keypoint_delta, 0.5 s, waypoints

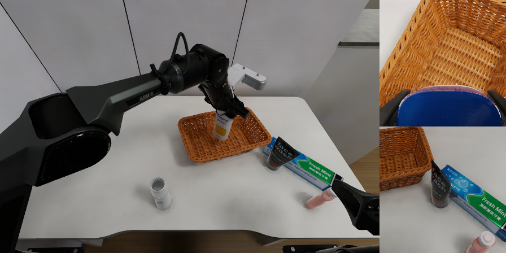R 312 283 110, -3 55 83, 100 1 3, 100. L 119 367 383, 36 87 34, 68 0 -74, 55. Camera 552, 1 76 65, 100 -1 0

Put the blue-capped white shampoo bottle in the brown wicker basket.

R495501521536507493456505495 L503564503475496535531495476
